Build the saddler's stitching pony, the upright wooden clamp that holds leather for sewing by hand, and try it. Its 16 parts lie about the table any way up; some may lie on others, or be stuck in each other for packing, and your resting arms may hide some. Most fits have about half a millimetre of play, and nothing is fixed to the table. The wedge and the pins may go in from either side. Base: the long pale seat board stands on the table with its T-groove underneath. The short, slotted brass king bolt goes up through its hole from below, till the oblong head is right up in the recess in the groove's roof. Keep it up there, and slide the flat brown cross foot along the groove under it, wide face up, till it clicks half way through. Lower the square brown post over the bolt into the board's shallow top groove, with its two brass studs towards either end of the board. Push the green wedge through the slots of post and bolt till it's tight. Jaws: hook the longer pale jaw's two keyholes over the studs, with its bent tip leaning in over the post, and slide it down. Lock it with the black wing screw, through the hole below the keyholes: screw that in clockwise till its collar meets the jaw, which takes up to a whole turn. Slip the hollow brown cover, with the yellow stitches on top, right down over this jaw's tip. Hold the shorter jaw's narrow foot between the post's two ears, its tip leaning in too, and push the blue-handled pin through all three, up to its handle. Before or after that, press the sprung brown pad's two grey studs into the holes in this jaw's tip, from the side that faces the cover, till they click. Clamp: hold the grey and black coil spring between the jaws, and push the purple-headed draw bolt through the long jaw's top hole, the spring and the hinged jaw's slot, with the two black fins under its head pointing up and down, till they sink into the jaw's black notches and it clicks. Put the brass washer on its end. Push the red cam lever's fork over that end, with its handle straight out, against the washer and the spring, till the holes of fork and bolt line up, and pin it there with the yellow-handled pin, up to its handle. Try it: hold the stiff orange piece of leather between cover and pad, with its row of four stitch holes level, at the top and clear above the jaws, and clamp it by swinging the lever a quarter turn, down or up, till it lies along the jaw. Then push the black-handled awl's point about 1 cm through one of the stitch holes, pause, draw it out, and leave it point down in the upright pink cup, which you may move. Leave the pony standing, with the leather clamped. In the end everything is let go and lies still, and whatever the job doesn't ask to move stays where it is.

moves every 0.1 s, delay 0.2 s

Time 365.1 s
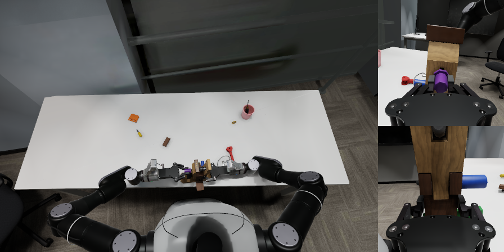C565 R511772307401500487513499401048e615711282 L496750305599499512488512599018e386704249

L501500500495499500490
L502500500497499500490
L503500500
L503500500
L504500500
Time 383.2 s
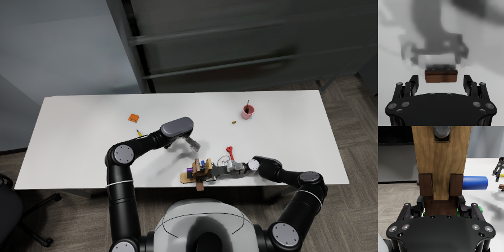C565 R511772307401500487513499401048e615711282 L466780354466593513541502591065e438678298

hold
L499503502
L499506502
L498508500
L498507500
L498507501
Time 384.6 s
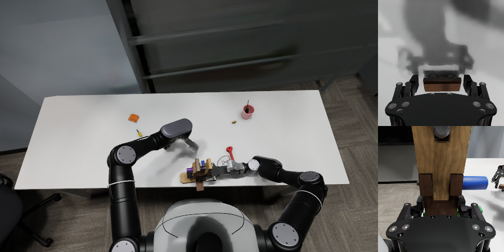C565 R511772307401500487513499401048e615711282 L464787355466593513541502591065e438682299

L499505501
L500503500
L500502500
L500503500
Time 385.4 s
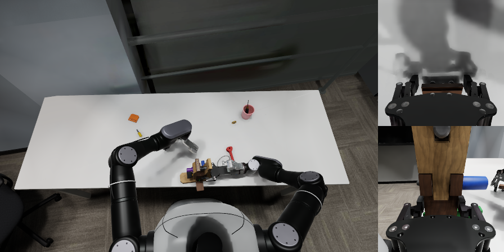C565 R511772307401500487513499401048e615711282 L464789355466593513541502591065e438684299

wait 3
L500499499
L500497498
L500498498499500500460
L500499499499500500460
L500499500500500500460
L500500501500500500460
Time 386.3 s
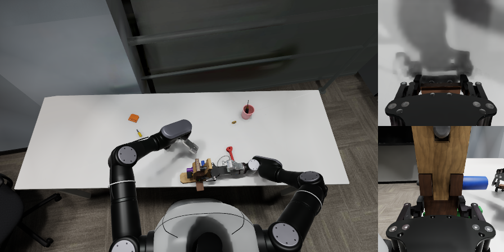C565 R511772307401500487513499401048e615711282 L464789355466593512541503591055e438684299

L500500501500500500460
hold
hold
hold
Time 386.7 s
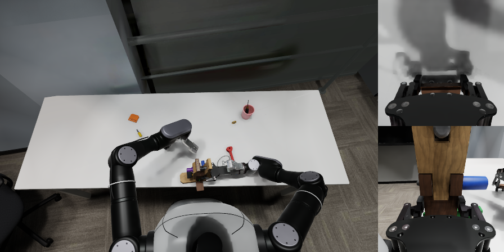C565 R511772307401500487513499401048e615711282 L464789355466593512541503591055e438682299

hold
L500480498
L501461497
L505451498499498494490
L509452495496497487490
L510454493495496482490
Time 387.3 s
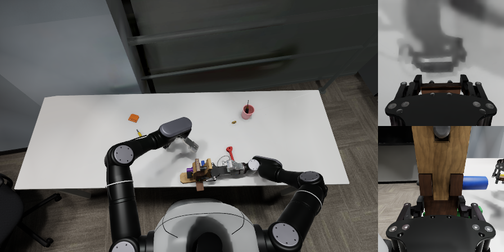C565 R511772307401500487513499401048e615711282 L465778353468594510541504591055e434677297

L511455492495496481490
L513455489495496481490e474475483
L515454488495495481490e477475483
L516454486496494482490
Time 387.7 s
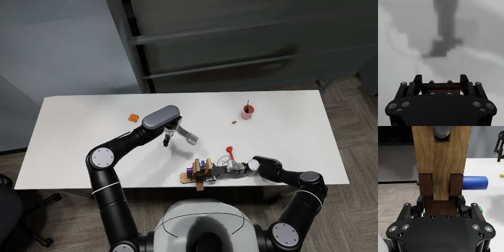C565 R511772307401500487513499401048e615711282 L470760348494600500536502593055e423669291

L518456484496494481490
L522459480496494481490
L523461479496494481490e477491481
L526464476496493481490e478493481
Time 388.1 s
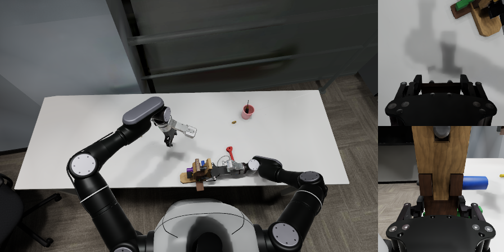C565 R511772307401500487513499401048e615711282 L478743341521598495528499596056e414663284

L525467476497493482490
L525473476498493484490
L524477477498494485490
L519483480498495488490
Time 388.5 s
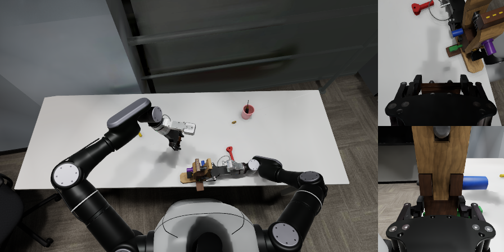C565 R511772307401500487513499401048e615711282 L489731332546589494517498598056e405663278

L519486480498494488490
L523487477498494487490
L520489479498495489490
L520492479498494488490
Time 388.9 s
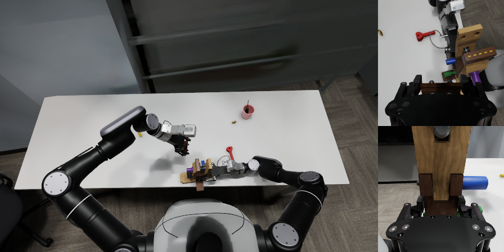C565 R511772307401500487513499401048e615711282 L499724324562579496508498600056e399667272

L524494477498492486490
L518497479498494489490
L517502479498494489490
L519504481499492488490
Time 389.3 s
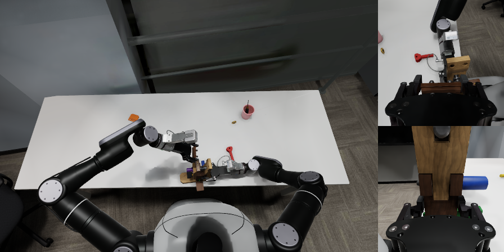C565 R511772307401500487513499401048e615711282 L508722315576566502497500600055e393674267

L515506482498494491490
L509509488499496494490
L506512492500497496490
L505514493499498497490
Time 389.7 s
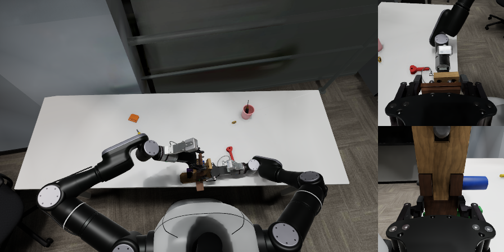C565 R511772307401500487513499401048e615711282 L513724311582557508489501599055e391679265

L504511494499498497490
L502507497
L500506498
L500506500
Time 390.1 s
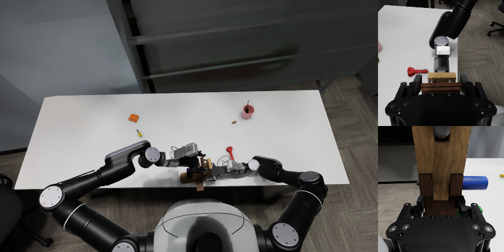C565 R511772307401500487513499401048e615711282 L515729309584554510487503599055e390682264

L500508500
L500508500
L500508500
L500505501
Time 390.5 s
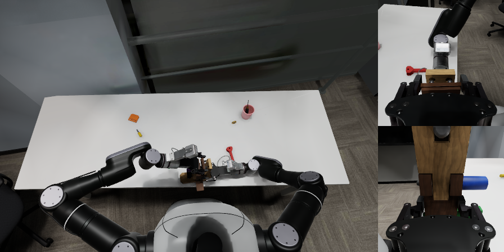C565 R511772307401500487513499401048e615711282 L515732308584554510487503599055e390683264

hold
hold
hold
hold
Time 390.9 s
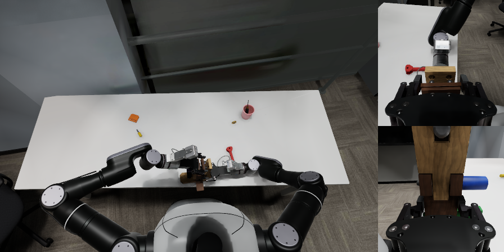C565 R511772307401500487513499401048e615711282 L515733308584554510487503599055e390683264

L501500501501501500490
L503500501
L505500500
L505500500
L505501500
L505500501
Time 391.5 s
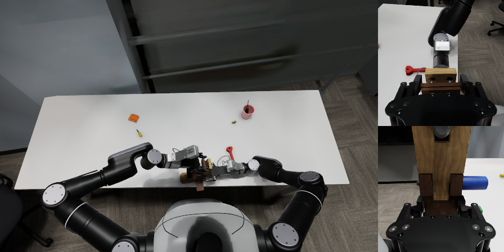C565 R511772307401500487513499401048e615711282 L517733309584554509488502599055e391683266

L505500501
L504500501
L504501501500501501490
L504501501
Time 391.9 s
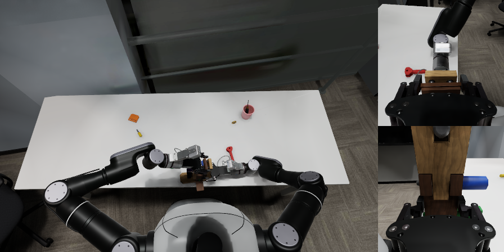C565 R511772307401500487513499401048e615711282 L518733309584554509488502599055e392683267

L504500501
L504500501500500502490
L505500501
L505499501
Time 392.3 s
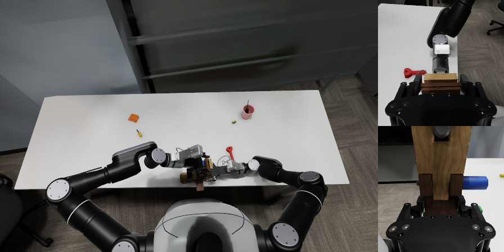C565 R511772307401500487513499401048e615711282 L520733309583555508488503599055e394683270

L505499500
L505499500500500501490
L505499500
L506499500501500501490
